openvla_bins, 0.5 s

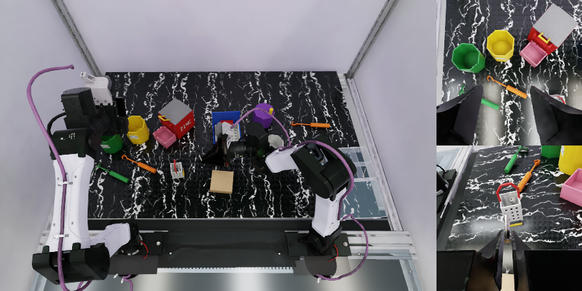R -46 49 943, -99 11 6, -4 -77 63, 5. L -306 -74 816, 1 -41 91, 100 -1 -1, 61. Camera 952, -1 -51 -86

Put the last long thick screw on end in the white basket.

93 135 140 141 103 116 0 128 128 128 128 128 128 184
